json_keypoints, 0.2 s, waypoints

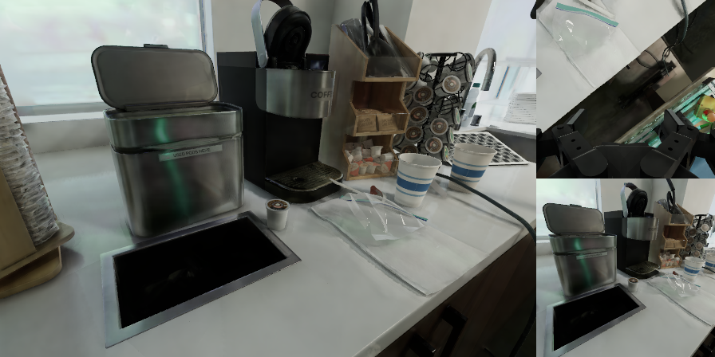R 324 7 314, 0 -1 -100, -64 -76 1, 85. Camera 261 453 307, 76 -50 -41, -54 -84 2
{"arm": {"points": [323.9, 8.0, 434.1, 357.8, 46.8, 313.7, 290.2, -33.4, 314.5]}}

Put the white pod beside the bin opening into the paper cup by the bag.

{"arm": {"points": [344.4, 24.9, 422.2, 379.9, 62.6, 301.9, 312.1, -17.5, 302.6]}}
